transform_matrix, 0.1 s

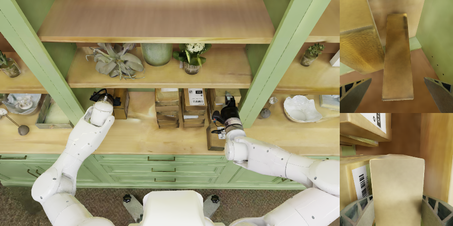R 616 -268 265, 99 0 -13, 13 1 99, 48. L 700 340 180, 79 18 -58, 4 94 35, 75. Camera -3 3 1085, 54 0 -84, -1 -100 -1
right matrix: -0.005 0.131 0.991 0.616 1.000 0.006 0.004 -0.268 -0.005 0.991 -0.131 0.265; gripper: 0.048
left matrix: -0.608 0.043 0.793 0.700 0.302 0.936 0.181 0.340 -0.734 0.350 -0.582 0.180; gripper: 0.075

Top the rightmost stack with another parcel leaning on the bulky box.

right matrix: -0.003 0.243 0.970 0.616 1.000 0.004 0.002 -0.268 -0.003 0.970 -0.243 0.261; gripper: 0.060
left matrix: -0.608 0.041 0.793 0.700 0.302 0.936 0.182 0.340 -0.735 0.350 -0.581 0.180; gripper: 0.076
